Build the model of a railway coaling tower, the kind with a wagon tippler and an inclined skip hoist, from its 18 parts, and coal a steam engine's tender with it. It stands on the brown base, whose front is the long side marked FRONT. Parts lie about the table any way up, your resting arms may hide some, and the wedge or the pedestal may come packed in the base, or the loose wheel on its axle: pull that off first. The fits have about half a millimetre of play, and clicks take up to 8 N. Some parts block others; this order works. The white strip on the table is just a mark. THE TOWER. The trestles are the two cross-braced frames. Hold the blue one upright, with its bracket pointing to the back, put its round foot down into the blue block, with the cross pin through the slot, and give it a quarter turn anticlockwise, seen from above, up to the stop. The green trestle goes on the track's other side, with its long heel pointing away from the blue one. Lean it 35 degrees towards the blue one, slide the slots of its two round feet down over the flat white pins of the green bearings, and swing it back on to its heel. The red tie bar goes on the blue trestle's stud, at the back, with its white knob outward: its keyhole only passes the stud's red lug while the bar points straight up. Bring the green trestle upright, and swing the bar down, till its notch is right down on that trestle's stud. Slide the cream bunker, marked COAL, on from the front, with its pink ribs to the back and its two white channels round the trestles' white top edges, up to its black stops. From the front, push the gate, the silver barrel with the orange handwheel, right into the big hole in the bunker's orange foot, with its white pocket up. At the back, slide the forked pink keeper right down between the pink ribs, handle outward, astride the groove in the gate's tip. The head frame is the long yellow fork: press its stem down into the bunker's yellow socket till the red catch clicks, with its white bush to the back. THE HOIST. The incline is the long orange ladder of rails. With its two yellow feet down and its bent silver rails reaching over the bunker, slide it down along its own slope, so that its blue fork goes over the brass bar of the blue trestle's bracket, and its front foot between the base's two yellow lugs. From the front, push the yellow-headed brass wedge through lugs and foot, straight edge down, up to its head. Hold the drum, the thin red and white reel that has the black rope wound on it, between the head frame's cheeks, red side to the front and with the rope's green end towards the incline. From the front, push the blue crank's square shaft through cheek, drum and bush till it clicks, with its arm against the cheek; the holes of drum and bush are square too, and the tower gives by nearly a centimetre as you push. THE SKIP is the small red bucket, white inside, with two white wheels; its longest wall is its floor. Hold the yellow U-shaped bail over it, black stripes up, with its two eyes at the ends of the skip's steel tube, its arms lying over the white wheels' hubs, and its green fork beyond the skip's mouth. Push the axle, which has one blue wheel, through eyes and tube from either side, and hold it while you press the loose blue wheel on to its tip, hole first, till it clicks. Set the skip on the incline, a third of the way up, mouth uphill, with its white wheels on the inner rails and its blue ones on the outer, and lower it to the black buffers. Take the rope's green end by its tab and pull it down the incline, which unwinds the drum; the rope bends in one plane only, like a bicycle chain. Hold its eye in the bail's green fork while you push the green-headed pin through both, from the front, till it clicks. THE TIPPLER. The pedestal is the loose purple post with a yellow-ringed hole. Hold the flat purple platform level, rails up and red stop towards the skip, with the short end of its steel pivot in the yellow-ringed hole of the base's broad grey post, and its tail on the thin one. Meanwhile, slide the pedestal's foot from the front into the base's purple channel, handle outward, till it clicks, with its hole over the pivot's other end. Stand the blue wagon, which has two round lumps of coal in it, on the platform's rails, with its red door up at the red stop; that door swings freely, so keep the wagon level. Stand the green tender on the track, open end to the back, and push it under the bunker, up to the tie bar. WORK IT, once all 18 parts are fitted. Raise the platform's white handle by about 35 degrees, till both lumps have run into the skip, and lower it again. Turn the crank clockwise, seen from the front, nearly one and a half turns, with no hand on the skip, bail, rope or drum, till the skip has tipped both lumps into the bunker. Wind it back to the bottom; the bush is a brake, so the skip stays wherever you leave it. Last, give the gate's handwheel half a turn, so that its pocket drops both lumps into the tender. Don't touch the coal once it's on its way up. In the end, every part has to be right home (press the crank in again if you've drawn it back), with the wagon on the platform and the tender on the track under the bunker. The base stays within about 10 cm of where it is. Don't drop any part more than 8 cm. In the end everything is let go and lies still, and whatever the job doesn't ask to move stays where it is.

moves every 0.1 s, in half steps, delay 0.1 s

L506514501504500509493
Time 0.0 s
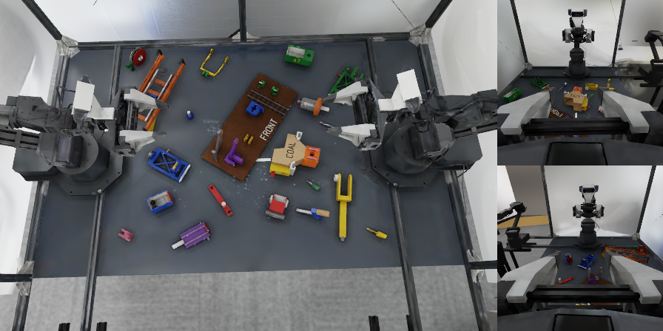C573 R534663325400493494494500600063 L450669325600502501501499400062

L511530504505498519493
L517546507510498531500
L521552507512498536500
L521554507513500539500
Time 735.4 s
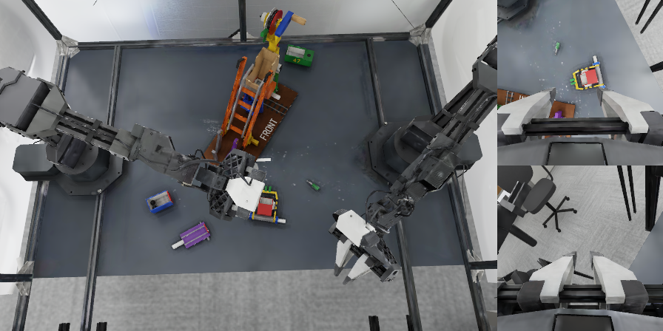C573 R544691243451550428445546569019 L497694292555583500462525411061

R545446502513472505500 L523512504514518517500
R552444513517466510500 L523514504514522519500
R546450512514470508500 L520516502511520518500
R544458524514476503500 L518514501508520518500
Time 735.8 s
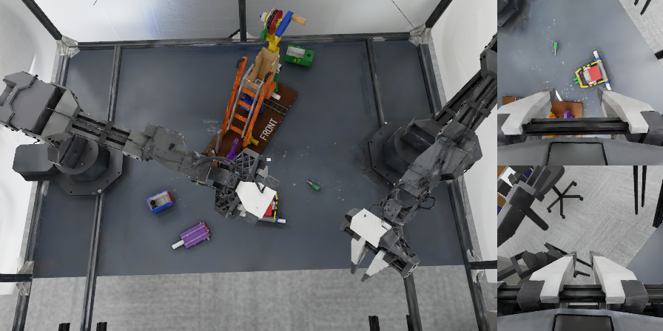C573 R553683245463555425433540562019 L500695293547588500449528419061

R544460536519476504500 L517514498508522518500
R539462538519480504500 L517514498508522518500
R533468548521486503500 L515514497506522517500
R531472556523488504500 L514514496505524516500
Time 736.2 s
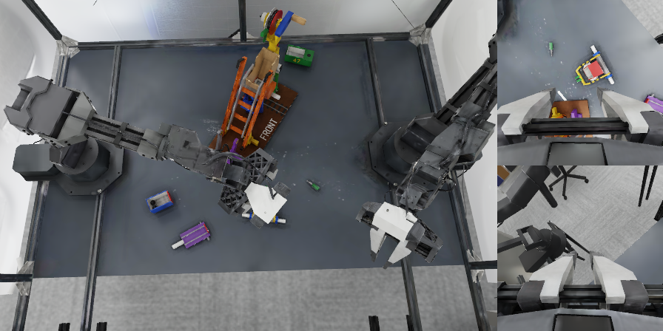C573 R562679253472564428424531557019 L502696293538592499435526429061

R527472563525490505500 L513512498505524516500
R522476567525496505500 L512510495503524515500
R518478570526500503500 L510512494501524514500
R516480573526502503500 L509510496501524514500
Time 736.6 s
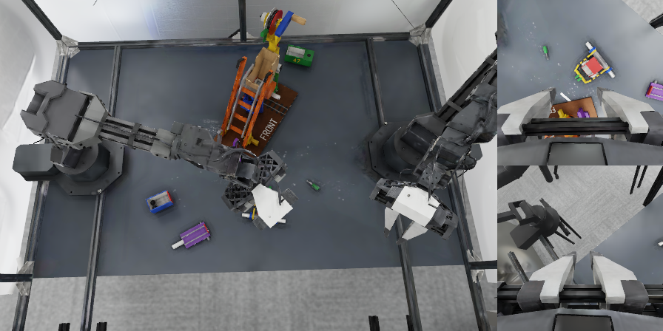C573 R568675266474574438421520558019 L504696293530595496423522440061

R507484550519502504500 L506510497500516512500
R504484550517504503500 L506508497499518511500
R506486558520508502500 L507508495498522512500
R508484571524510502500 L507510495498524512500
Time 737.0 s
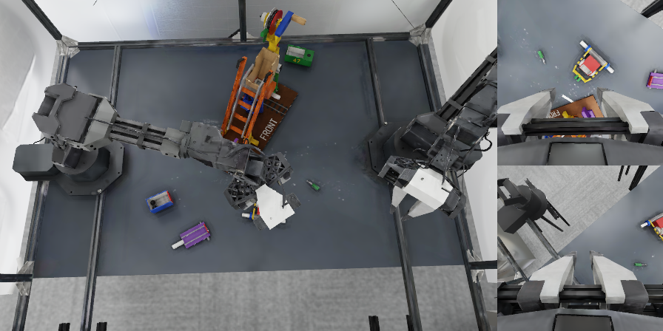C573 R571674278471581449421510561019 L505697293524597493415518451061

R503488548518508501500 L506508497497516510500
R503486548516510500500 L504510493496524511500
R503486557518512501500 L505508491495534513500
R501488539513508501500 L504508493494540515500
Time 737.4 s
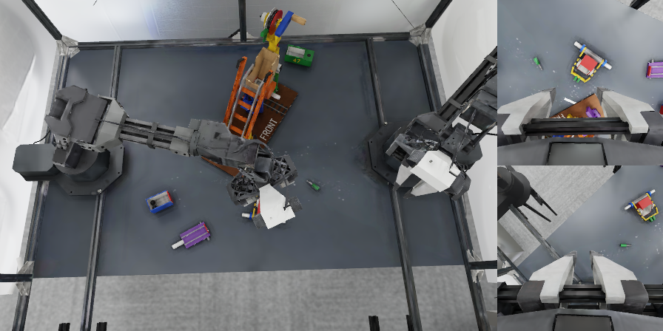C573 R574672289467585460425502566019 L506697292517598489407512465061

R497490514507504499500 L504508493494542515500
R492494498 L503510495490542513500
R493494492 L502512492490542513500
R491494491 L501522494489542512500
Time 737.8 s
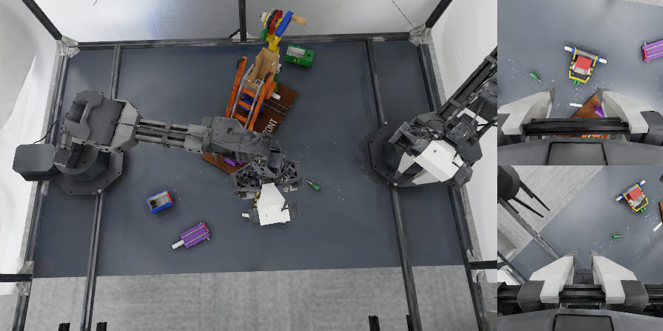C573 R574672292465586463426499567019 L506698292506598483401504490061

R492494489 L499526493488542509500
R493498492 L498552495489534508500
R496498495 L501572494490524506500
L498576495492518507500
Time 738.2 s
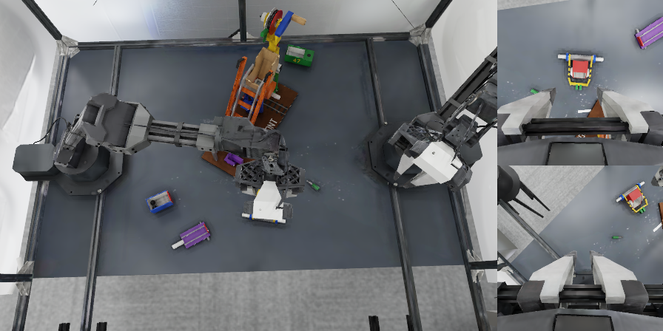C573 R573671291466587463426499567019 L507702292500597477401502510061

L494580494495510509500
L490574494496504507500
L488570493497502505500
L490560494497502505500
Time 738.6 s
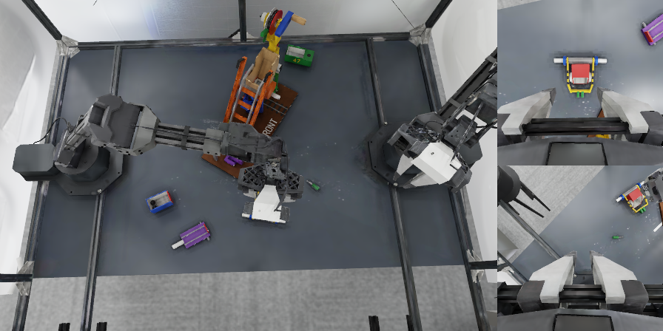C573 R573671291466587463426500568019 L507715292498597476401501515061

L490548494497502505500
L490540494499502506500
L491536492499502506500
L489534491499502506500
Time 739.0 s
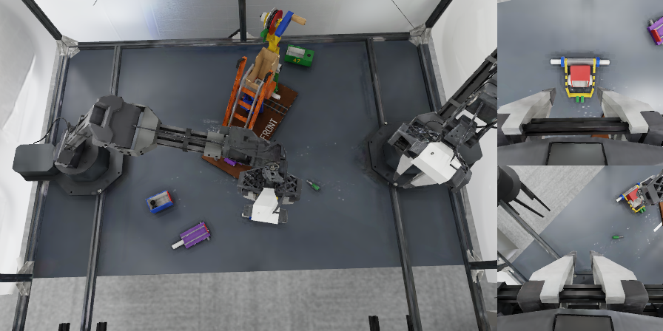C573 R573671291466587463426500568019 L507720292498597476401501515061

L489532491497502505500
L490534490497504505500
L489532487499504506500
L489530487499502506500
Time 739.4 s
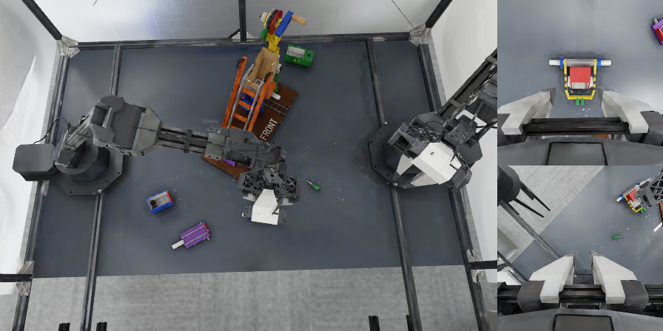C573 R573671291466587463426500568019 L507723292498597476401502515061

L489524487499502506500
L488520489499502506500
L488516489497502505500
L488516489497504505500
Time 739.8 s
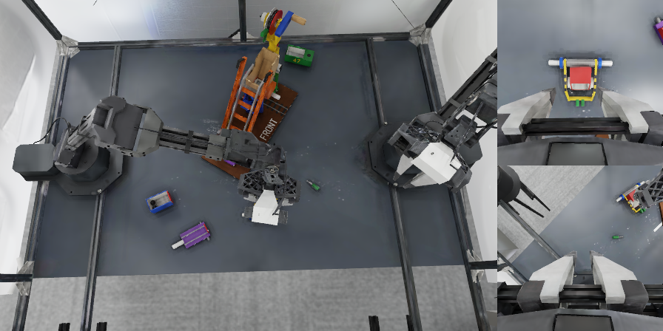C573 R573671291466587463426500567019 L507724292498597476401501515061

L488516489499502506500
L488512489499502506500
L491510492
L493508492
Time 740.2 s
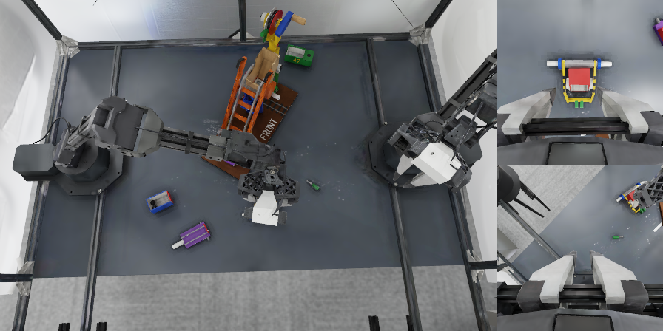C573 R573671291466587463426500567019 L506725291496597475401500515061

L495506493
L499504497
hold
hold
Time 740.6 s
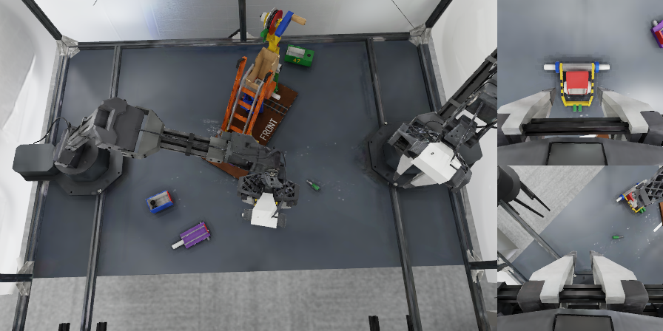C573 R573671291466587463426500567019 L505726290495597475401499516061

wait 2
L499508497
L498518492498502499500
L495528488
L496532486
L495530488498500499500
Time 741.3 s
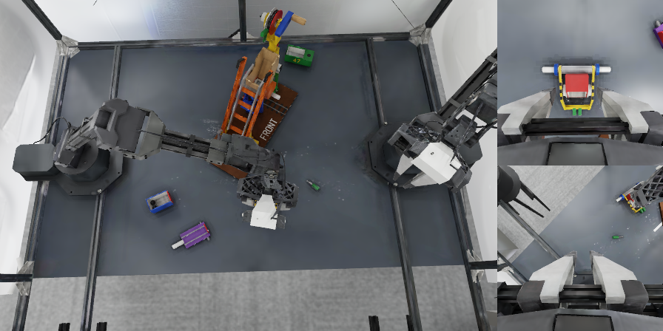C573 R573671291466587463426500567019 L505730289495597474401499516061

L498522492
L498520492
L498516495
L497520494
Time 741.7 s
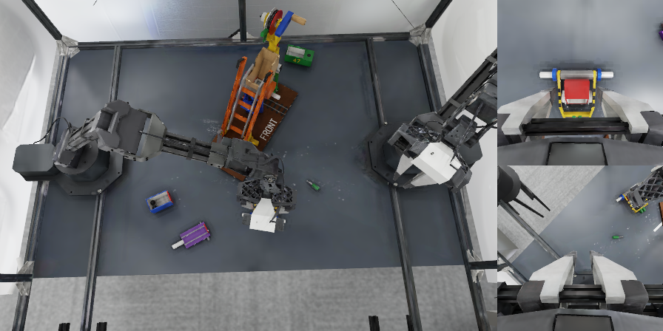C573 R573671291466587463426500567019 L505733288496596474401500516061

L498518495
L498518495
L497512496
L497506496
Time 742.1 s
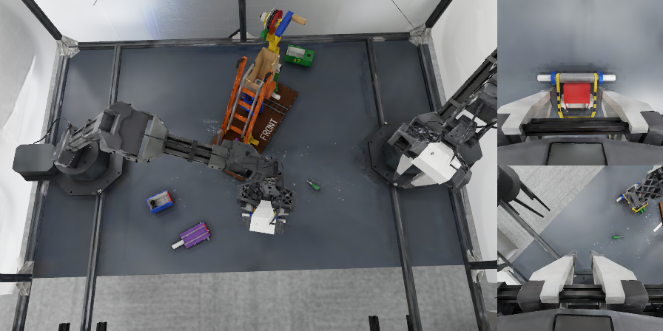C573 R573671291466587463426500567019 L505735287496596474401500516061

L497504498
hold
hold
L499500497500502500460
L500500500500502500460
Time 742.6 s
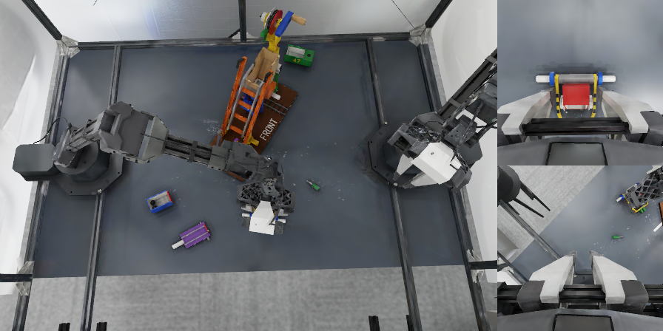C573 R573671291466587463426500567019 L504736287495596474401500516048

L500500500500500500460
L500500500500500500461
L500500500500500500461
L500500500500500500461
